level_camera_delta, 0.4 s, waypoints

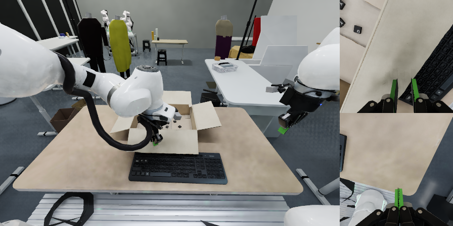R 452 361 366, 0 100 0, 94 0 34, 0. L -66 475 401, 1 100 4, 51 3 -86, 25. Camera 574, 1 61 79, 100 -2 0

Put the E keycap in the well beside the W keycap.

R500500500500500500501 L532465542498449499499
